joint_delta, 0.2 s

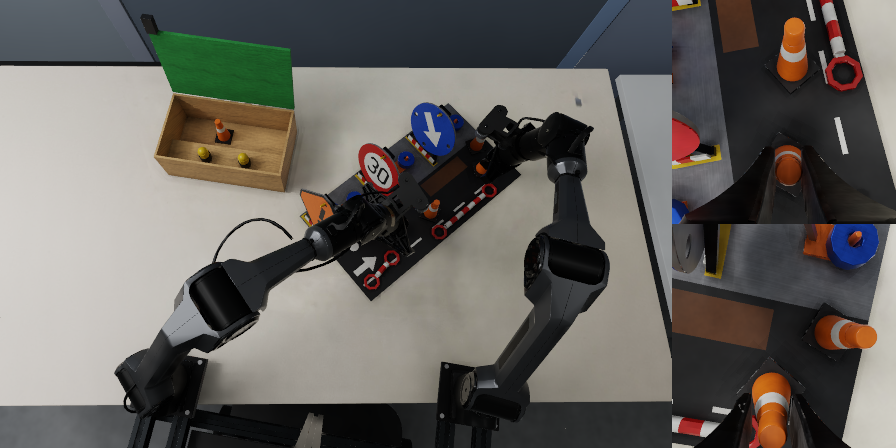R joints -9 127 -104 12 61 -67, 489 -350 71, 20 24 -95, 77 -63 0, 20. L joints -46 130 -101 -8 36 12, 340 -150 82, 29 -46 -84, -86 -52 -1, 16. Camera 43 -14 970, 30 0 -95, 4 -100 1

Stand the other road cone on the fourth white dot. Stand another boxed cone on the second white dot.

R500509520502473497480 L501507515493482508484
